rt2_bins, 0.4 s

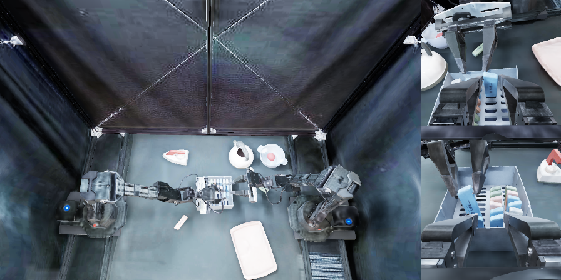R 113 -106 90, -4 92 -38, 100 4 -2, 32. L 76 -65 106, 14 -88 -45, -98 -7 -16, 20. Camera -211 -2 1252, 44 0 -90, 1 -100 1

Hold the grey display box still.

0 128 128 128 128 128 128 119 128 128 128 129 128 128 255
